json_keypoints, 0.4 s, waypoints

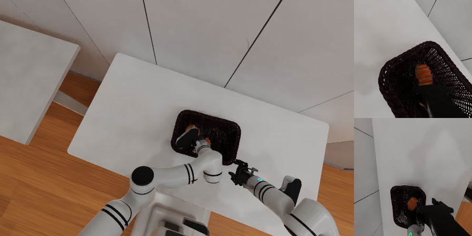R 338 -126 150, 25 27 -93, -96 -8 -28, 43. L 431 47 36, 39 18 -90, 82 -51 26, 54. Camera 286 100 889, 22 8 -97, 34 -94 0
{"right": {"points": [308.7, -157.6, 262.1, 368.6, -123.3, 159.0, 308.1, -128.2, 141.5]}, "left": {"points": [384.0, 25.7, 143.8, 461.6, 28.2, 45.1, 401.1, 65.6, 25.9]}}

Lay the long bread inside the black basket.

{"right": {"points": [308.4, -157.7, 262.0, 368.9, -123.3, 159.0, 307.4, -128.4, 141.2]}, "left": {"points": [384.0, 25.5, 144.7, 465.0, 25.6, 47.2, 397.8, 67.4, 25.8]}}
